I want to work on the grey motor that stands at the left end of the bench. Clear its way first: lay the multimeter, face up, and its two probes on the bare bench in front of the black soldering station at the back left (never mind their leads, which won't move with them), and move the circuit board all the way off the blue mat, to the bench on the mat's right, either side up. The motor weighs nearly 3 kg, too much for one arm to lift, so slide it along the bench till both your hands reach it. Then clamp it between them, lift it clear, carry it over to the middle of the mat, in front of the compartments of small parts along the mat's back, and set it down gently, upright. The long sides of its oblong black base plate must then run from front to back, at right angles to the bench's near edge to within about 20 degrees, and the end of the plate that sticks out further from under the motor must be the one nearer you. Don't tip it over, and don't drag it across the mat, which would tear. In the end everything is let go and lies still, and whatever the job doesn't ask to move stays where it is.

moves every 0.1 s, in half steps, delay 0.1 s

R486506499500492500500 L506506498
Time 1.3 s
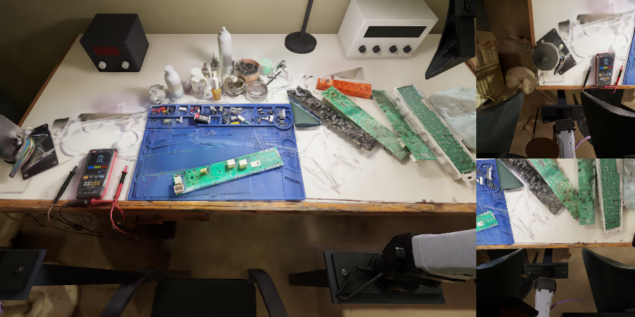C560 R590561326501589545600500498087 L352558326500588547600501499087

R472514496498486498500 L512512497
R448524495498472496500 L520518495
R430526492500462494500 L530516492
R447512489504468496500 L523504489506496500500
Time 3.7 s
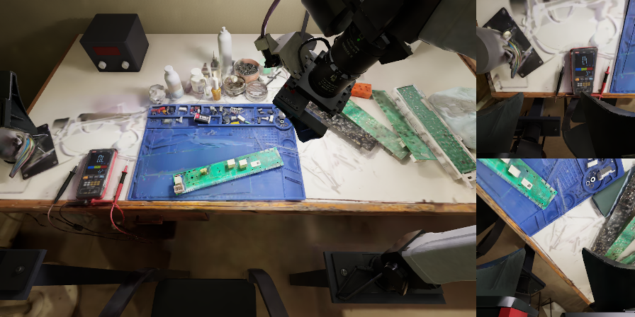C560 R535588321476595522554494584087 L384590319498589545600501501087

R439528489496462500500 L528522494506490500500
R434530490496460500500 L528524494504490500500
R426526492498458502500 L534530498506490500500
R434520492498462502500 L528530498504490500500
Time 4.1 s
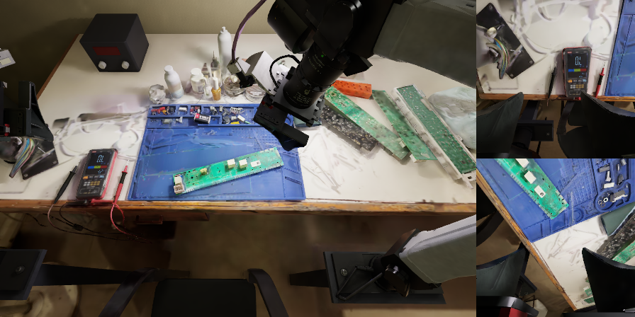C560 R526594320475596515537495593087 L391595318498588547600501502087

R428516496498460502500 L528534496502490502500
R418510502502458504500 L534536496504490500500
R426504500502462506500 L530530498504492500500
R424512498500460506500 L526534497502490502500
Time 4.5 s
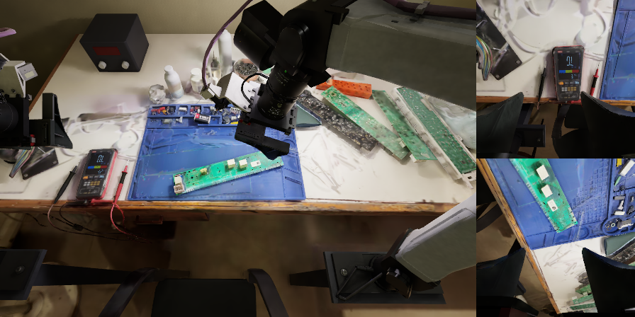C560 R517600318477597507518497598087 L397601316498588547600501504087

R416512499500456506500 L528536500504490502500
R424508498500462506500 L524532499504492502500
R422514494498460506500 L516532499504492502500
R420514496498458506500 L514532501504492500500
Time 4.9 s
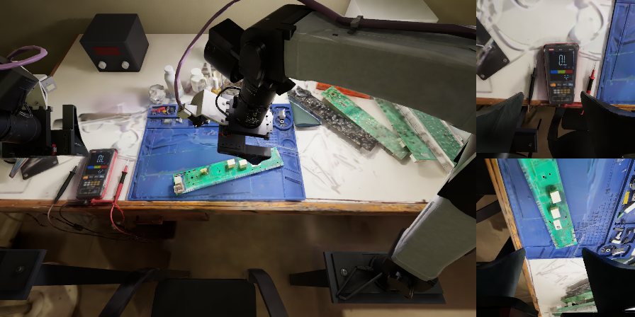C560 R507605318477597501500499600087 L402607315497588547600501505087

R428510494498462506500 L508528500504494502500
R438518491498466504500 L504526500502494502500
R448520493498472504500 L502522502504496502500
R450520495498474506500 L502522502
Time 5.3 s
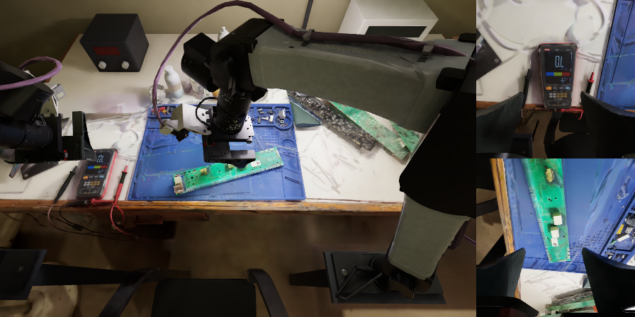C560 R498610317478598496483500599087 L404612315496588547600500507087

R456520494498478506500 L500520502
R464508494498482506500 L500512502
R468504498500488508500 L500508502
R470504500501490510500 L500506504
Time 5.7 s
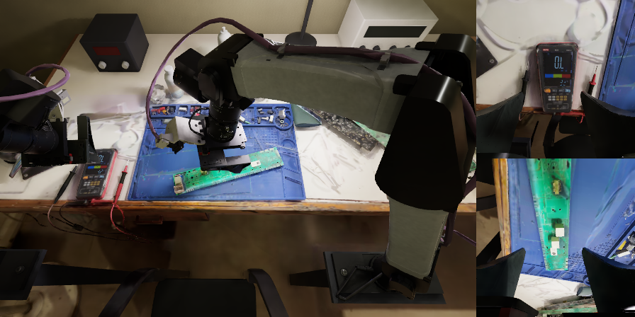C560 R495615316481598493475502597087 L404615315496588547600501507087

R474506499500492508500 L500508504
R480512493498492506500 L498508502
R484518491496494504500 L498508502
R487522489496494504500 L500508504
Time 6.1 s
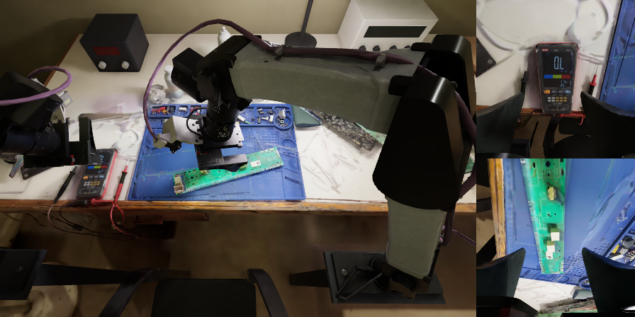C560 R493615318478597495473499596087 L404616315496588547600501507087

R491524485494494502500 L500506504
R493520486494494500500 L500504502
R491514485494494500500 L498502502
R491512487496494502500
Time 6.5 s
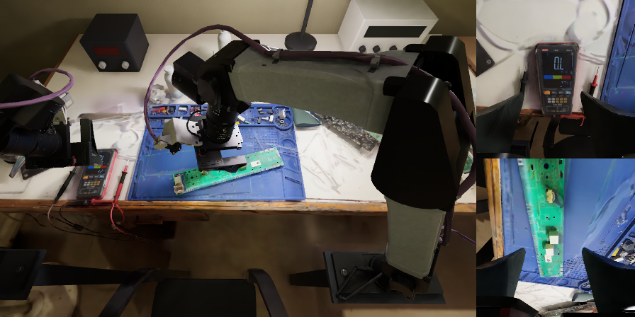C560 R492617318478597494473499596087 L404617315496588547600501507087

R491510487496494502500 L500500504
R491508487496494502500 L500498504
R493506488496496502500 L500498504
R493506488496496502500 L500498504
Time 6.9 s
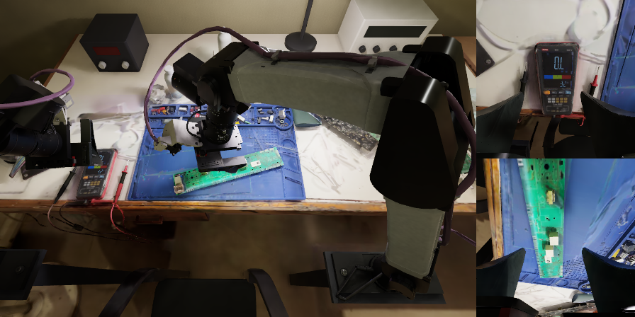C560 R492617318478597494473499596087 L404617315496588547600501507087

R493506488496496502500 L500498504
R491506487496496502500 L500498504
R491506487496496502500 L500498504
R493506490496496502500 L500500504
R494506492
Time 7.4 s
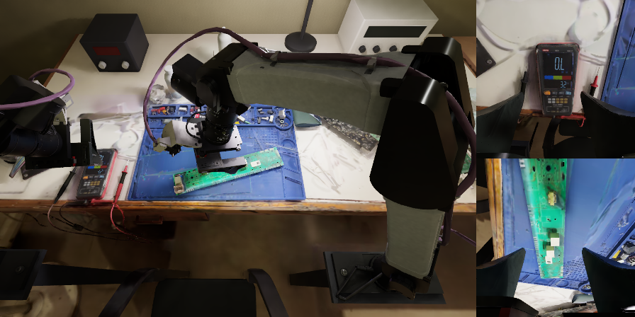C560 R492617317478597494472500596087 L404617315495588548600501508087

R494506492
R494506492
R494506492
R496506494
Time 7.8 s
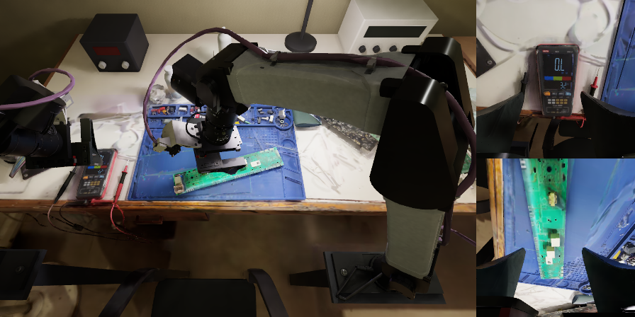C560 R492618317477597493472500596087 L404617315495587548600502508087

R496504496
R498504498
hold
hold
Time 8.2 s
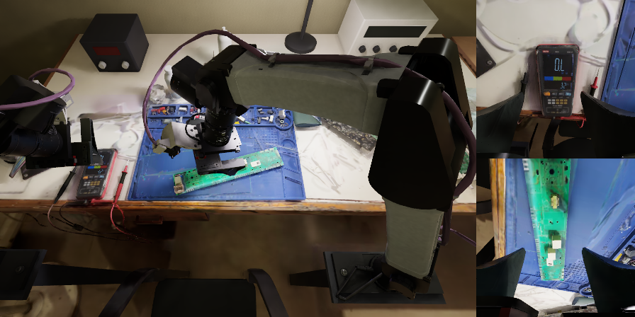C560 R491618316477597492471501596087 L404617315495587548600502508087

hold
R500512498 L504512496
R500524496 L508524494
R502534494 L506536492
R504536492 L502538492
R504524494 L500526494
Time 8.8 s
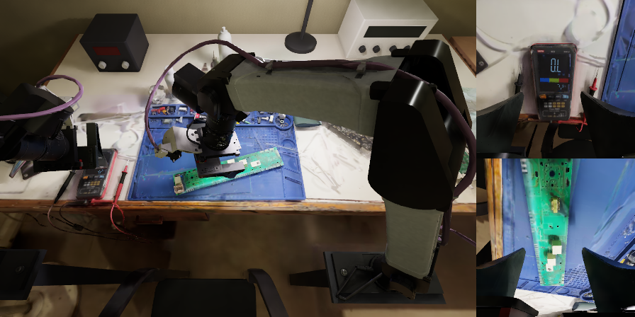C560 R491622316477597492471500596087 L405621315495587549600501508087

R504522494 L498522494
R502520496 L500520498
R502522496 L498522498
R504516496 L498518496
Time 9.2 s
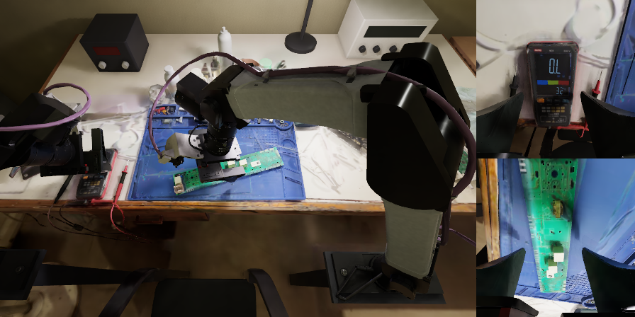C560 R491626315477597492470500596087 L406625314495587549600501508087

R502514496 L498514496
R502514498 L498514498
R502516496 L498518500
R502518496 L496518498
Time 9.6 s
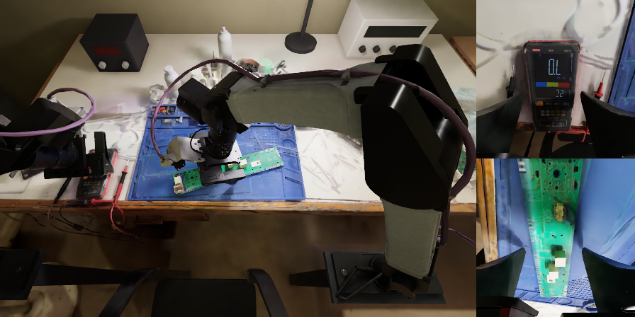C560 R492629315477597492470500595087 L406627314495587549600501508087

R502512496 L496512498
R502510496 L496506498
R504510496498502498460 L498502500500500500460
R504510496498502498460 L498502500500500500460
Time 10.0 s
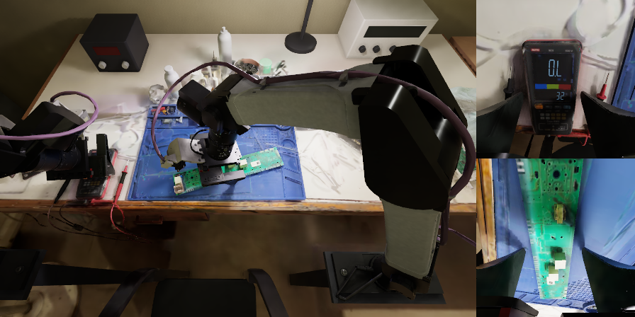C560 R491629315476597493470500595078 L406629314495587549600501508079

R506510496498502496460 L498500500500500500460
R506510496498502496460 L496502498500500500460
R506510496498502496460 L498500498500500500460
R506510496498502496460 L498502498
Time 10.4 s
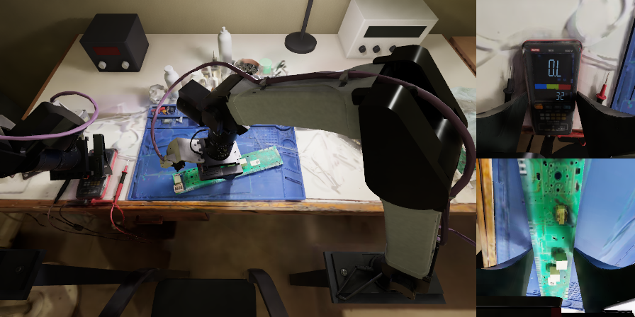C560 R491629315476597493470500595060 L406629314495587549600501508072

R506510496 L496502498
R506510496 L496502498
R506510496 L498500498
R506510496 L496502498
R506510496 L498502500
R506510496 L496502498
R506510496 L498500498
R506510496 L498500498
R506510496 L498502498
R506510496 L496502498
R506510496 L496500498
R506510496 L498500498
R506510496 L498502498
R506490496 L498484500
R506470496 L496468498
R508436498 L498438502
R506404504 L505408510
R517396513508504508490 L516396539509500490490
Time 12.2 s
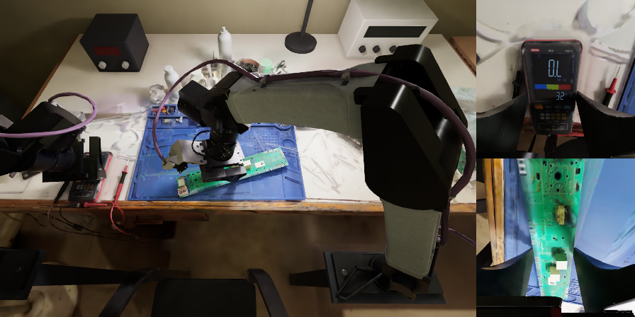C560 R495627312482598488470506595060 L403627311490589544599507508072

R533396518511506515490 L519396559513500487490
R541404516511506515490 L511416557511500489490
R565428512509510511490 L499440564507502490490
R580456506506510506490 L494456574504504492490
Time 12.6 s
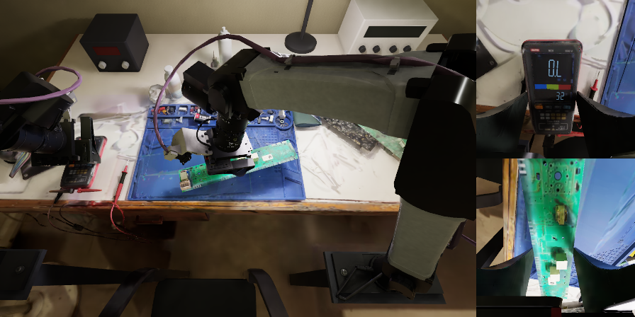C560 R499617313480597490471504596060 L404616317491588547599504510072

R592470501504510506490 L491466584502506494490
R564470507506506508490 L499474564502508494490
R560466509508506508490 L499476564504508494490
R566468506509506511490 L498476572504508494490
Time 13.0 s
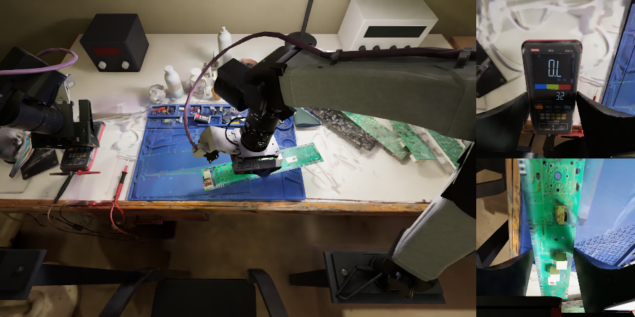C560 R513617311481598489476506597060 L401614327491588546599504510072

R584472503508508508490 L493476590504506494490
R562470507510506509490 L496476570504506494490
R558472509510506509490 L496476568504508492490
R566476506508506506490 L496476576504508492490
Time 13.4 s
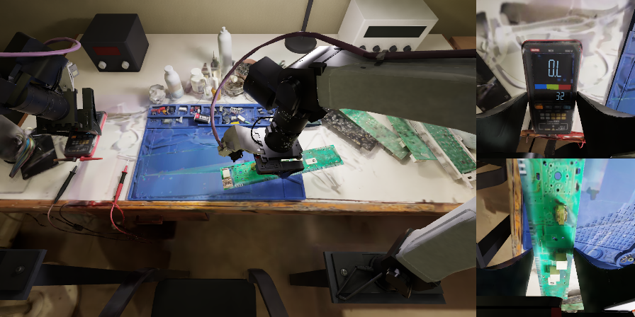C560 R524616310480597491479505598060 L399615337491588546599504510072

R584476505508508506490 L493476592506506492490
R562474505508504506490 L496476572506506494490
R562476503508504506490 L496474570506506494490
R570480500508504506490 L494474578506506494490
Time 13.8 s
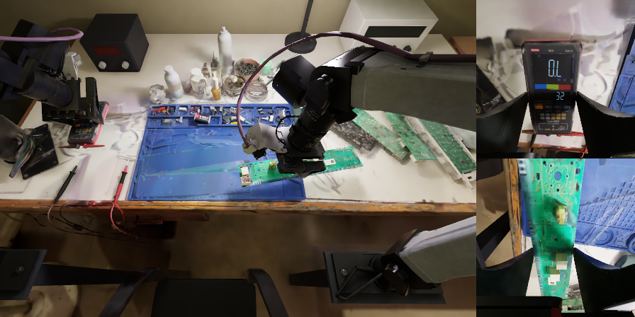C560 R535616311478597492483504598060 L397616347492588546599504510072

R586482497506506504490 L489474592504506492490
R564480499508504504490 L490476570504506494490
R562482499508502504490 L490476568504506494490
R572484498506504504490 L492476574504508494490
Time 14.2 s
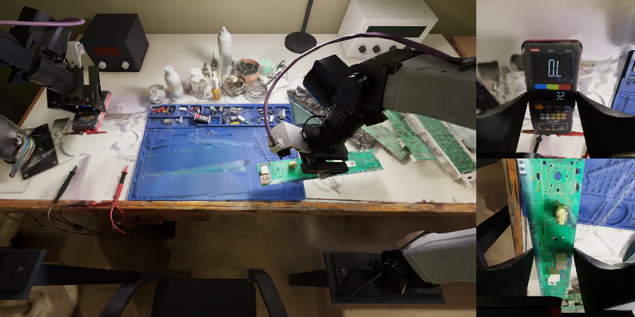C560 R547616310477597494487503599060 L395616357492588546599504510072

R586484497506506504490 L487476589504506494490
R562484497508502504490 L486478567504506494490
R560484497508500502490 L486476567504506494490
R570486496506500502490 L488474573506506494490
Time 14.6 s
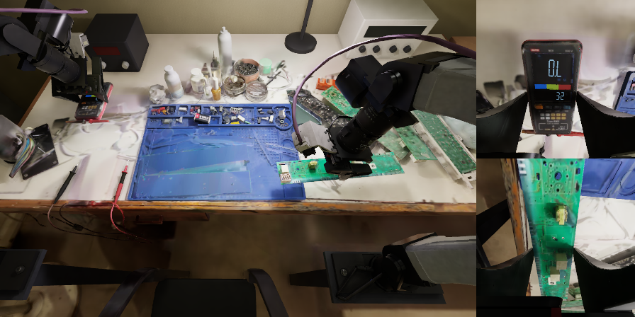C560 R559616310476597494491504600060 L393616367493589545600504509072

R586488495506504502490 L487474589506506494490
R562488495508500502490 L486476567506504494490
R560488495508498502490 L486482565506504494490
R570488494508500502490 L486484569504506494490
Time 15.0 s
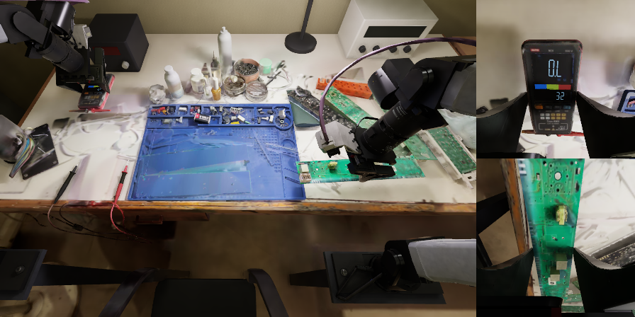C560 R570616309476597495494504600060 L392617377493589546600503509072

R587488493508504500490 L484488581506506494490
R562488495508500500490 L485488561506504494490
R556504495506498498490 L487502547504504494490
R560522493506498498490 L490514544504506494490
